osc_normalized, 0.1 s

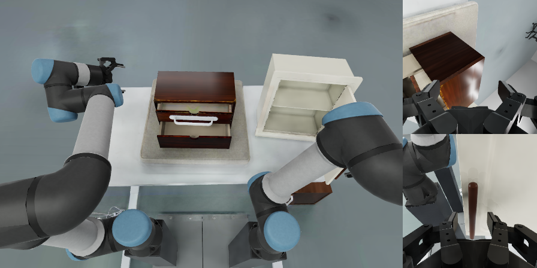R 242 -552 190, -1 83 -56, 99 -9 -14, 45. L 526 344 363, 52 -57 -63, 77 0 64, 85. Camera -146 23 1050, 53 1 -85, 2 -100 1

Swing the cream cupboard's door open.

[-0.002, -0.059, 0.054, 0.000, 0.000, 0.000, -0.27, 0.000, 0.000, 0.000, 0.000, 0.000, 0.000, -1.00]
